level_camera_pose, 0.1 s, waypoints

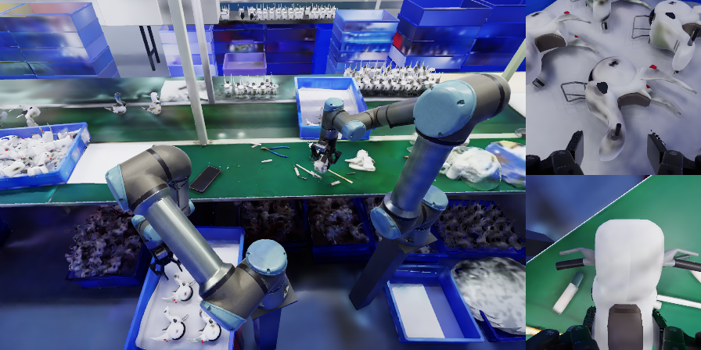R 279 838 913, 1 100 -2, -83 1 55, 50. L -413 1180 544, 33 86 -39, -79 3 -61, 62. Camera 927, 0 71 71, 100 0 0
R570709478501600498417501555050 L397795386533586461421503439062

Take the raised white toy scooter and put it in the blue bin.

R554703481501600492404503526010
